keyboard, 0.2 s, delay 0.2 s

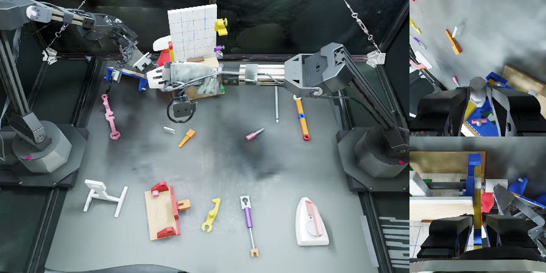R -97 670 652, -13 72 68, -98 1 -20, 10. L -130 722 652, 61 66 -45, -16 65 74, 19. Camera 810, -1 84 54, 100 1 0

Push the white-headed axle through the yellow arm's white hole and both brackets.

R> x10 L> i2 x19
